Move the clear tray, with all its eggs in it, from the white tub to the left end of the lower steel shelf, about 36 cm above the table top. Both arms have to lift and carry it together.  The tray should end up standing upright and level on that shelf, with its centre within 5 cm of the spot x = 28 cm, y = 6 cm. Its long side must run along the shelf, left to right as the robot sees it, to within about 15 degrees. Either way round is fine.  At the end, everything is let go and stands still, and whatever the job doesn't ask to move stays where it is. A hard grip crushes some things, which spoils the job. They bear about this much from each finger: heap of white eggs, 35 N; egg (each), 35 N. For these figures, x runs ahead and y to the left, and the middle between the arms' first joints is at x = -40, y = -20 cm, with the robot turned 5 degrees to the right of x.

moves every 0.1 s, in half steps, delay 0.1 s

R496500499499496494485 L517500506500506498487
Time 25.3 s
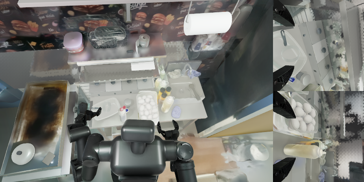C562 R558783334488531594599501512106e568726196 L417780363520558578596502474105e420768242

R493502496499494485485 L536502514501510496486
R487502493501490478473e562484508 L562502524504518493475
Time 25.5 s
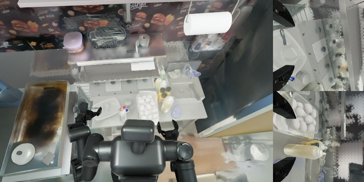C562 R557783333488531594599495515097e571725196 L420781364524558578596500471097e420769243

R479502491500486471480e583480513 L579502530504526491481
R470504489498478465474 L593504533502530490475e476500532
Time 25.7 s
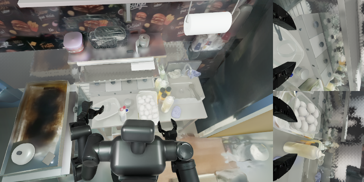C562 R556783333487533594597484519080e577723197 L428781367533556576593498462082e419769245

R469504491498480463482 L602504538505532489483
R473504494501482461474 L604504538505532489475
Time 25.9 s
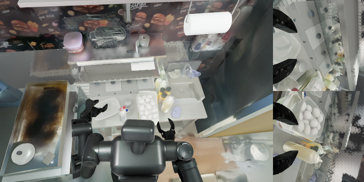C562 R553784332485535592592470526067e581722198 L438781371543553573587495452069e417769249

R471506493500480463481e542494516 L606506538503532488483
R471506493498480463473e542498516 L606502538505534489475
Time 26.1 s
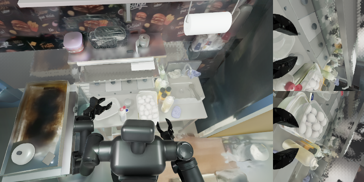C562 R551785331484538591584457532053e585722199 L449781375553550568581492442055e416770255

R470504495498480463481 L606502538505534489483
R470504497500480463488 L606504538505532489489
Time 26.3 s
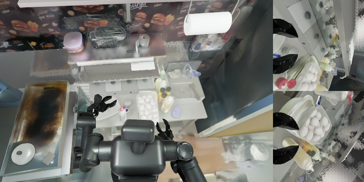C562 R548786330483541590574445539038e588722200 L460782379563546562573490432042e415770261

R467506499500480463500 L606504538505532489500
R467506501498482463500 L607504537503532488500
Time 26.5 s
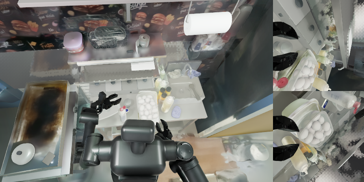C562 R546787330483544588561435544035e590724202 L471782383572542555564489424039e416771268

R467504503500482463500e490532508 L604504538505532489500
R464506504500480465500e482534506 L606504538505532489500
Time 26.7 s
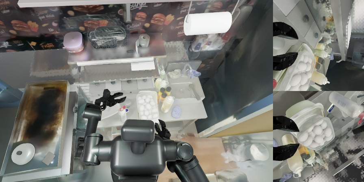C562 R544788330484546587551428547035e590726203 L479782386578539549557488419039e417771274

R469512503498482465500 L607508537503532488500
R470512506500482463500 L607508535505530489500
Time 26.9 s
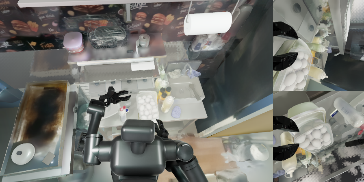C562 R540789330484549586532421551035e588731204 L493783390586534537544487411039e420770285

R468514505500482463500 L605512534504530491500
R470514506499484469500 L596516530502526492500e533478579
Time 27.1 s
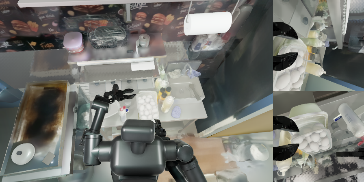C562 R537791331486551585516417553035e586735205 L504784393591530528533487407039e424769293

R473512508498486473500 L582516527501520494500e529474570
R479510510499488477500 L563518519501514496500
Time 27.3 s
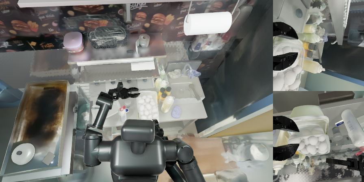C562 R535792332487554583504416554035e583738206 L512786396594528522526487404039e428767300

R482508508502490482500 L555516512501512496500
R487506505501492488500 L537514508500508498500
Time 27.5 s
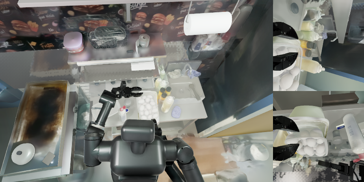C562 R533793333488554583496416554035e582740207 L517787398595526518522487403039e431765304

R491506504500494492500 L525510506e501486523
R497502505 L514506501e491490514
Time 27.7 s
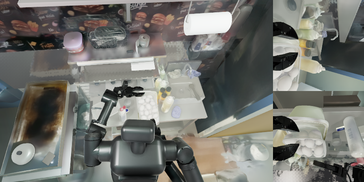C562 R532793333488554583492416554035e582742207 L520788398595525517521487403039e432764306

R498502502 L502506498
hold
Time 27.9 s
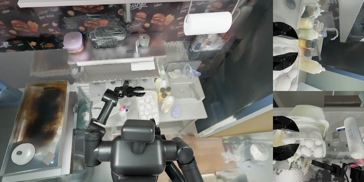C562 R532793333488554583492416554035e582742208 L521788398595526516520487403039e431763307

hold
hold
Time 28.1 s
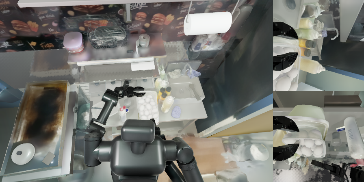C562 R532793333488554583492416554035e582742208 L521788398595526517520487403039e431763307

R496504507 L504512499
R493508515 L510522500
R493512521 L521530499
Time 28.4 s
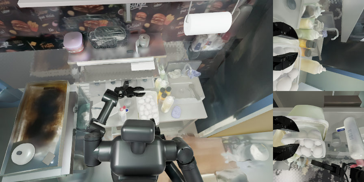C562 R532794334488554583492416554035e581743208 L521790398595526517521487403039e432763307

R493514523 L525532499
R497512522 L521528499e503492513
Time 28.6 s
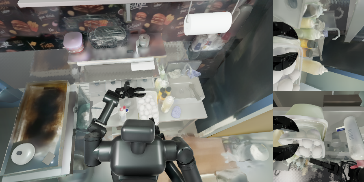C562 R531796336488555583492416554035e579746210 L524794398595526517520487403039e433763308

R500510518 L516522500e496490516
R500506510e508516518 L509516498
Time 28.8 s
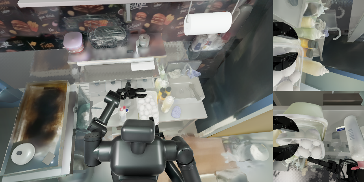C562 R530797338488554583492416554035e579748212 L525796399595526517521487403039e434763309

R501504506e511512517 L509510498
R497502503498500500466 L506502499500500498462
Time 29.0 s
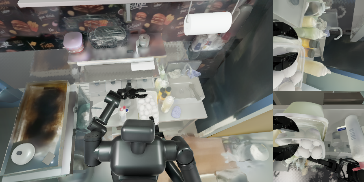C562 R530797339488554583492416554035e580749213 L526797398595526517521487403039e434762309

R500500502498500500466 L504500499500502498462
R500496502502500500476 L502500498500502500473e495496505
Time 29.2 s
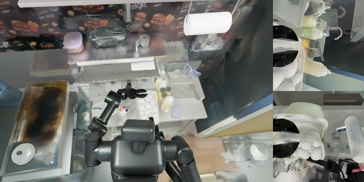C562 R530798339488556582492417555023e580750213 L526797399595525517521487403021e434762310

R501494504502500500480 L505500497498502500486
R501494504502500500480 L505500495500500500486
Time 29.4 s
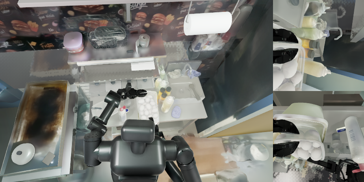C562 R530798339488556582492417555021e580750213 L526797399595526516520487403015e434762310

R501494504502500500480 L503500495500500500486
R501486504 L503494495
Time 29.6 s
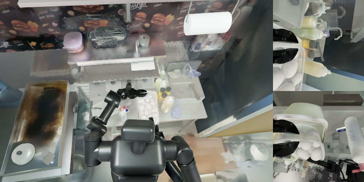C562 R530798339488556582492417555021e580750213 L526797399595526517521487403015e434762310

R501478506 L503488497
R500464508 L505478497
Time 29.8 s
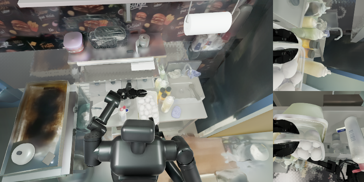C562 R530798338488557581491418556021e580750213 L526797399595527517521487403015e433762310

R499450514 L504466499
R503450515508498502490 L502460500503500497490e472490504
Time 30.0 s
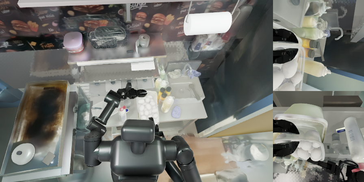C562 R530795338488558581491418557021e580750213 L526795399595527517521486403015e432761310

R505456513508496502490 L500464498502498498490e469492501
R508466512506496499490 L503474495502498498490
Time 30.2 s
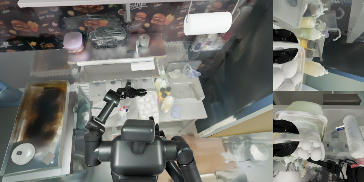C562 R530793339486557581491418556021e582749214 L525793399595527518523487404015e429761310

R508472512506496499490 L503480495502498498490
R504478509506498501490e518500510 L503488495
